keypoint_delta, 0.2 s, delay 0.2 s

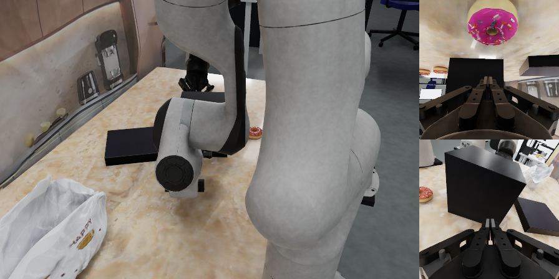R -48 553 1075, -3 48 -88, -95 -29 -12, 1. L -55 556 796, 3 46 89, -100 2 2, 1. Camera 631, 0 55 84, 100 0 0

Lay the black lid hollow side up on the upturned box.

R456486483498523515511520510 L469488504500518489491518490
